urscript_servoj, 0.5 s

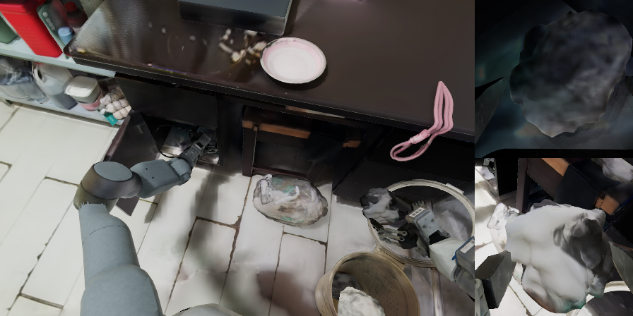R joints -22 -3 -10 130 63 -27 -20, 439 -168 565, 58 57 -58, 80 -53 28, 80. L joints 6 -40 83 -55 -73 -23 -20, 680 450 205, 92 3 -39, -15 -90 -42, 101. Camera 111 81 1195, 44 18 -88, 39 -92 0
servoj([-0.3908, -0.0502, -0.1777, 2.2762, 1.1050, -0.4791, -0.3516]) # right
rq_move(54) # right
servoj([0.1073, -0.7060, 1.4413, -0.9680, -1.2809, -0.4058, -0.3410]) # left
rq_move(0) # left

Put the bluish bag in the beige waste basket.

rq_move(155) # right
servoj([0.1490, -0.8075, 1.3868, -0.7772, -1.3126, -0.4060, -0.2479]) # left
